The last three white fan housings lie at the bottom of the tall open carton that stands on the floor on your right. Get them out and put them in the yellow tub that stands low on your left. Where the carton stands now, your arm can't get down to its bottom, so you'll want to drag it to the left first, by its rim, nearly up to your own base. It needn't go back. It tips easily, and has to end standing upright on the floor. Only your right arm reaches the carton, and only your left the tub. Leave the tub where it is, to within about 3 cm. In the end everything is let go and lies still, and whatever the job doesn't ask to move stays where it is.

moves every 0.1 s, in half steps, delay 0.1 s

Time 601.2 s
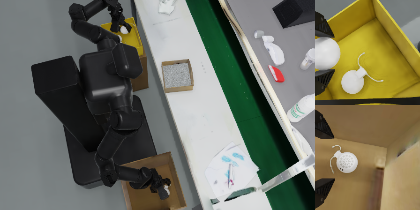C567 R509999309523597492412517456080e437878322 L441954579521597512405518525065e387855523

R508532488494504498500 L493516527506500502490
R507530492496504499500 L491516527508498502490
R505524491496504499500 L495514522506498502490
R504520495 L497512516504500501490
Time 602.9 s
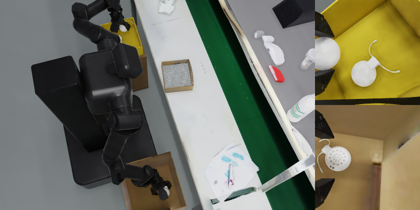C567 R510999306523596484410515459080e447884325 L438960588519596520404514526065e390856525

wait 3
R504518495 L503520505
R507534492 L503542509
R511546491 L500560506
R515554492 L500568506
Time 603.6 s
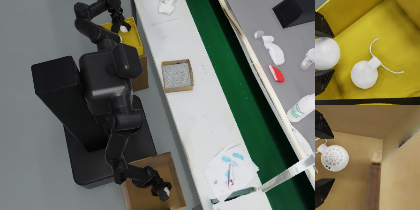C567 R511999304524596484410515459080e452885327 L438966590520596520404514526065e393857527

R515552492 L499566502
R517546493 L500560500
R514532496 L499546497
R511520499 L501532498
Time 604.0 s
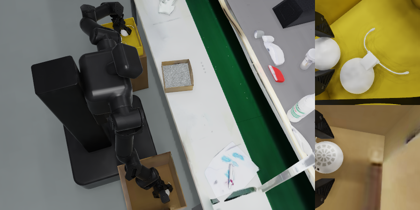C567 R514999302524596484410516459080e467889333 L438978591519596520404514526065e401861528

R506510502498502499460 L501516498500498500514
R501502503500502500460 L501504498500498500513
R498500506502500501469 L499500497499500502511
R497500503500500500475 L501500498500500500505
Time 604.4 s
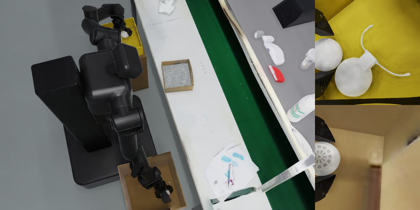C567 R515999302524596484410516459065e475890336 L438981591519596520404513526075e403863528

R498496499500502500475 L497484495
R496492501500502500475 L492470491
R494466504502500501490 L494448473494500500500
R492444506506498500490 L499430451487498500500
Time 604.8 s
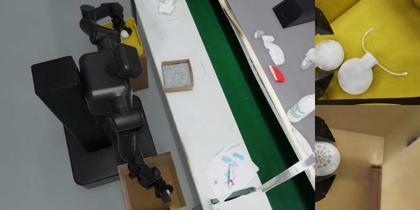C567 R515999303523596484410515460065e469889333 L438976589519596519404514525077e399861528

R492432506511496497490 L506440449488498498500
R489428507513496500490 L510460449488498498500
R492426510515494501490 L513468445485498499500
R497450503511496499490 L511478466490498499500
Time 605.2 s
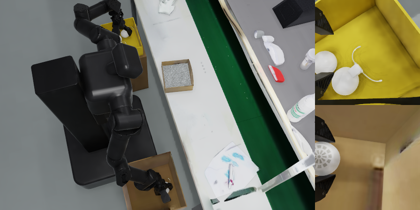C567 R514999307524597493411519459065e452884323 L440966578520598510404517521077e391857525

R497450503511494497490 L511482466490498499500
R496438518517492499490 L514480450485498499500
R496428511517492499490 L518476445484498497500
R498448506511496497490 L510484463488498498500
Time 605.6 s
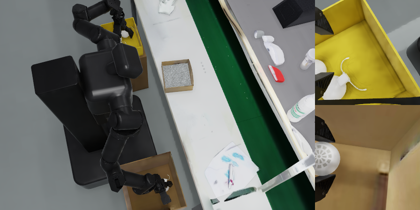C567 R513999310524597505413524458065e444877316 L443961569521598501404520518077e389857524

R495450509511494497490 L510486463487498500500
R495438522518492497490 L516482451485498499500
R498430518518490495490 L519482441484500499500
R497452510511492497490 L511488459488500498500
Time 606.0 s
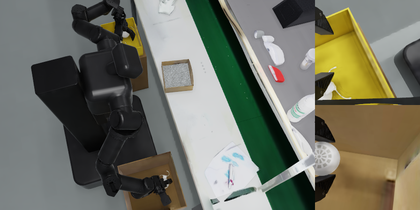C567 R513992315526594520416532457065e439869310 L448957558523597490404524513077e388857523

R494452513512492495490 L511488459488502498500
R496438524517490493490 L513482447484500499500
R495432523517490493490 L517480440482500498500
R498452514510494495490 L509490459487500500500
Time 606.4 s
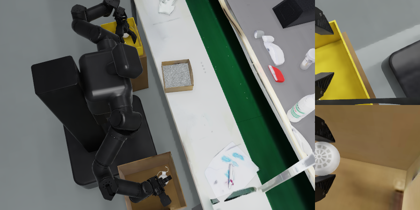C567 R512983319528591531419540456065e436863306 L451953550524595481404527510077e388857523

R494454517510492495490 L509490459487502500508
R495440530515488492490 L515482448484502499508
R495434530516488490490 L517480442484502499506
R494454519511492493490 L509488461490502499500
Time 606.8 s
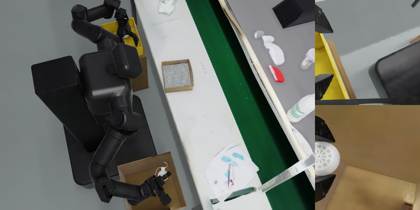C567 R512972324530586542424548456065e434857303 L454950540526592471405529508083e387856523

R493456521511492493490 L509488459488502498500
R495442534514488490490 L515482446482502498500
R494436538514486488490 L517480442482504498500
R495456523509492490490 L509488461488502498500
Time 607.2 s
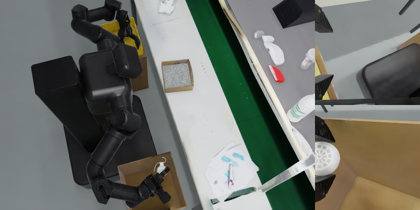C567 R511961330533579552431558456065e431852301 L458946531527588460405532505084e387856523

R492458525509492490490 L509488459488502498500
R491448539513488487490 L515482446482502496500
R492442544513486485490 L515480440480504496500
R493460527509490492490 L509488461488504498500
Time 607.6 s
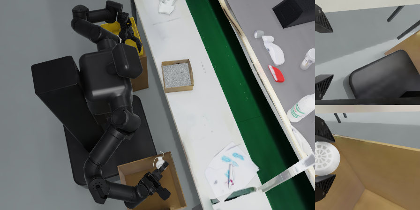C567 R510951338535571561440567456065e429849300 L461942521529582451406535502084e387856523

R493462529509490492490 L511486459488504498500
R494450544513486487490 L517480447482504496500
R492444552513486485490 L518480438480504496500
R494464532508492490490 L511488459489504496500
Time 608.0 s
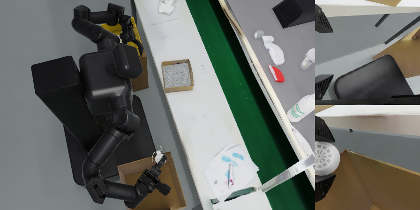C567 R508942345535563570450575458065e427846300 L464939511530575441407537500084e388856523

R493466535508490490490 L512486458489504496500
R492458550511486487490 L518478443481504494500
R492452556513484485490 L520478437479504493500
R492456558513482485490 L520480437479506493500
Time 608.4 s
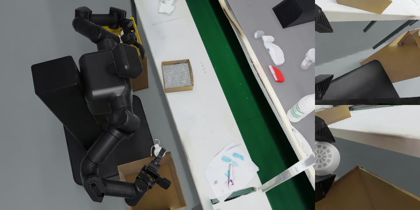C567 R507934354534554577460582460065e425846301 L468935501532566432409540497084e390858523

R493458561513482485490 L522478433479506493500
R494460565513484485490 L522478438479506493500
R492466569513482487490 L523476436479504493500
R492468571513480487490 L523478436479504493500
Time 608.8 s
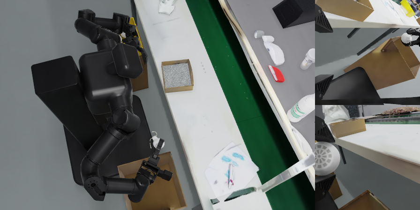C567 R505927366529544585474589463065e425848302 L472930488532554422411544494084e393862523

R494470570513480487490 L525478437477506493500
R494474572514480488490 L527478437478506491500
R493476573514480488490 L525478437478506491500
R493476573514480490490 L524478438479506493500
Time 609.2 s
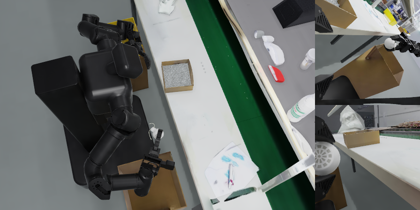C567 R504922380520533592487594469065e429852302 L478925475532539414413548489084e397868521

R493476573514478490490 L528478440479506493500
R492478575514478488490 L529476438478506491500
R493478573516478488490 L528478440478506491500
R493480573516478490490 L530478440478506491500
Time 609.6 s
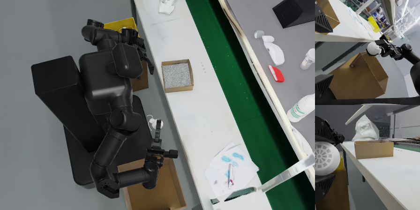C567 R503918394508523597498597477065e436859303 L483921463530523407415551485084e403875517

R495482574516478490490 L532478439478508491500
R494480570516480490490 L529478442478508491500
R495480568515480492490 L529478442480506491500
R493480567517478493490 L530480440480504491500
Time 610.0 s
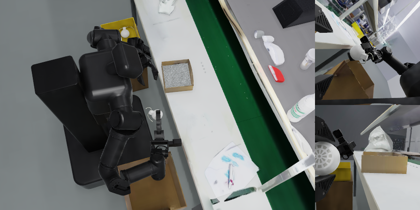C567 R502915408495512599507599488065e446867305 L490916451527506404418554480084e411884510

R495482561515480492490 L528480446482504492500
R498488539508488494490 L517490466489504496500
R496486530508490496490 L513492473492502498500
R495486530509490499490 L512492470494502498500
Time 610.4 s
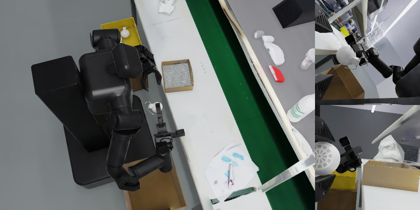C567 R501912418484504599512599498065e455874309 L495913442525494403420554476084e417889503

R495488528509490499490 L510492470495502496500
R496490524507492498490 L510494476
R498490520505494497490 L508494482496500499500
R496490518505494497490 L507494485
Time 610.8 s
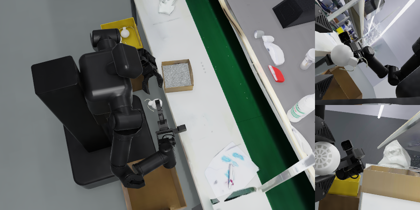C567 R501910423478500598513599503065e460877312 L497912437524491403420555475084e419891500

R496492513504496499490 L504496487496500499500
R496494511 L504496489
R496494511504496499490 L504496489
R496494511504496499490 L504496489498502499500
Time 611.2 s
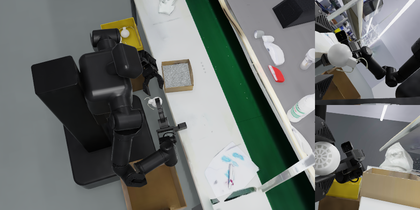C567 R500909426475497597513599506065e462878313 L498911434524489404420555474084e420892498

R496494511503496499490 L504496489
R496494507 L502498492
R499494504
R497496503
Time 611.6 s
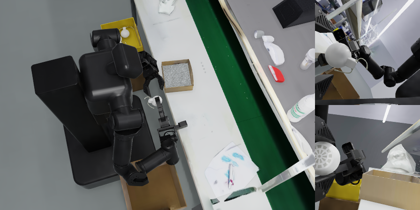C567 R500909427474496596514599508065e464879314 L498910433523488403420555474084e421893497

R497498503
R497498501
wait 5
L499496483496500501494
L496492467491500503494
L498492461492500504495
L500494466495500503500
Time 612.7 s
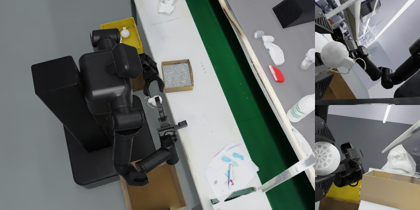C567 R500909427473496596514599508065e464879314 L498909428523485404420553473080e421894494

L504494476
L502496480
L504496482
L504496487
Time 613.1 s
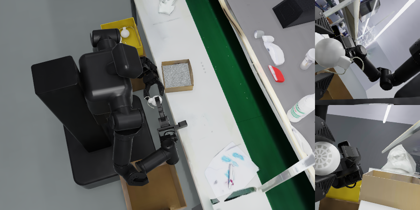C567 R500909427473496596514599508065e464879314 L498909423523484404419552472079e421894491

L503498490
L503498490
L504498495
L504498495e503498509
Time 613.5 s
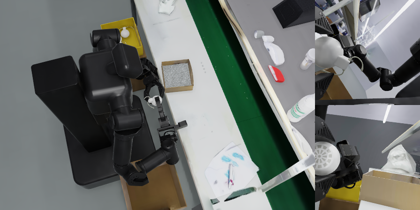C567 R500909427473496596514599508065e464879314 L499908420523484404419552472079e421895490

L504498493e503498509
L501498492
L501498496500500500462
L500498500500500500462
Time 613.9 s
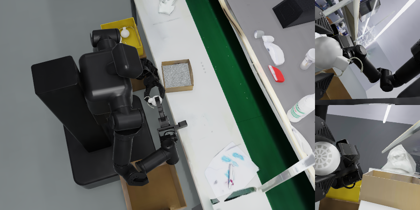C567 R500909427473496596514599508065e464879314 L499908419523484404419552472075e421895490

L500500500500500500470
L500500500500500500476
L500500500500500500476
L500500500500500500476
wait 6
R500500500500500500521
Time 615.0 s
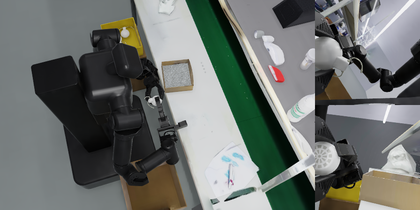C567 R500909427473496596514599508065e464879314 L500908419523484404419552472065e421895491

R501500498500500500521
R507500477500500500518 L494502525502500501490
R514498456498502499508 L488504551504498501490
R524490445493506496500 L483510566513496500490
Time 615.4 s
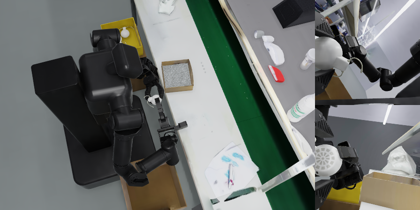C567 R501908425473495596514599509084e463878312 L499908422523484404419552472065e420894493

R525474447492508493500 L482510568517494499490
R524472451490510491500 L487506565517492499490
R529480449497512497500 L485508565519492500490
R532486445503516503500 L482510568521492500490
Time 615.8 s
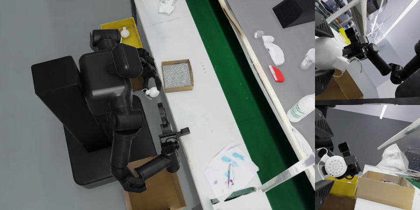C567 R506902415479500598518598504086e461871306 L495910435527496404420555475065e413889502

R534492448503516505500 L483510566521492500490
R532490452503514505500 L483512566523492501490
R534484452503512503500 L482514568525492502490
R532486454501512503500 L483512564522492503490
